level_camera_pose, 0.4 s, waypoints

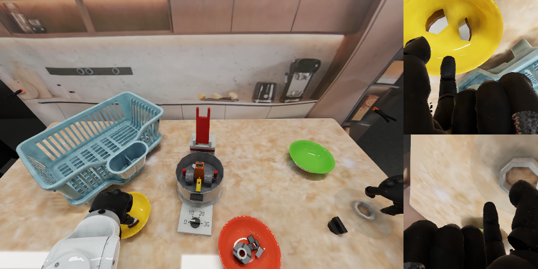R 574 551 226, 0 100 0, 8 0 -100, 35, tips -9 -131 187, -9 -169 186, -10 -141 106, 3 -138 95, 18 -131 88. L -223 537 187, 34 94 8, -57 14 81, 24, tips -4 137 181, -2 172 178, -14 141 92, 4 140 85, 17 139 82. Camera 615, 0 71 70, 100 0 0
R644638306500600500508500400035t500500500i500500500m500500500r500500500l500500500 L444634297534594508443514581024t500500500i500500500m500500500r500500500l500500500

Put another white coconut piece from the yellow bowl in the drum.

R644638306500600500509500400038t501500500i500501500 L444649296533594508444513581029i500499500
